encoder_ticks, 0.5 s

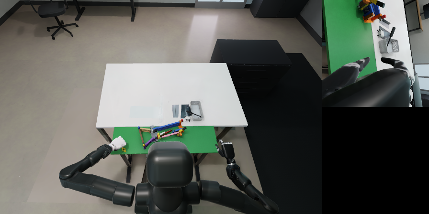R joints 26 -72 11 -30 -13 11 -44, 314 -377 172, 76 39 -52, 61 -14 78, 22, tips 2 92 166, 2 133 185, -10 96 122, -27 101 119, -48 106 117. L joints -42 79 -70 -18 33 -2 -6, 365 316 37, 13 11 -99, 63 -78 0, 20, tips -4 104 163, -3 145 171, 7 110 114, 24 113 115, 42 111 114. Camera -88 40 1249, 56 -3 -83, -4 -100 1
2343,1232,2178,1706,1896,2178,1552,22,2,92,166,2,133,185,-10,96,122,-27,101,119,-48,106,117,1574,2952,1251,1847,2424,2023,1975,20,-4,104,163,-3,145,171,7,110,114,24,113,115,42,111,114

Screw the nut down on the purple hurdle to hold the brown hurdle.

2343,1232,2178,1706,1896,2178,1552,26,2,92,166,2,133,185,-10,96,122,-27,101,119,-48,106,117,1581,2947,1251,1852,2433,2019,1981,26,-4,104,163,-3,145,171,7,110,114,24,113,115,42,111,114
